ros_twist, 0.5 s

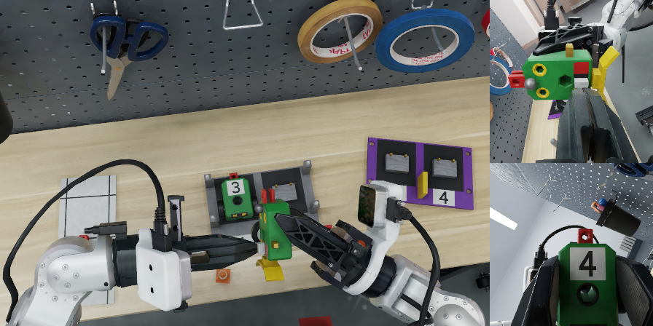R 242 6 252, 49 79 36, 45 12 -88, 40. L 217 43 238, 4 -99 -15, -90 3 -44, 0. Camera 107 55 787, 35 -3 -94, -10 -100 0

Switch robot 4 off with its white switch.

right_twist: {linear: {x: 0.001, y: 0.001, z: -0.003}, angular: {x: -0.01, y: 0.01, z: -0.01}}
right_gripper: {position: 0.029}
left_twist: {linear: {x: 0.003, y: 0.011, z: -0.004}, angular: {x: 0.00, y: 0.00, z: 0.00}}
left_gripper: {position: 0.000}
